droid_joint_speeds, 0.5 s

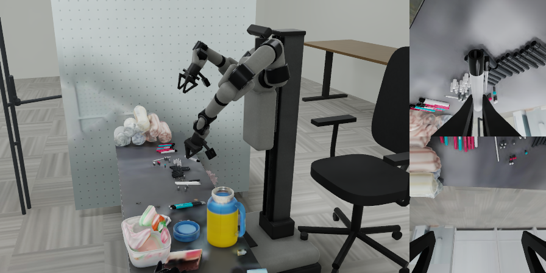R joints 52 76 111 -142 14 -68 -84, 281 -253 329, 56 1 -83, 1 100 2, 89. L joints -76 30 -109 -105 -93 -15 -21, 326 -16 73, 29 -38 -88, 78 62 -1, 9. Camera 856 1708 826, -31 -89 -34, -94 33 0

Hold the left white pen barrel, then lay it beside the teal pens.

[0.00, 0.00, 0.00, 0.00, 0.00, 0.00, 0.00, 0.01, -0.14, 0.13, -0.17, 0.11, -0.54, 0.12, 0.55, 0.97]
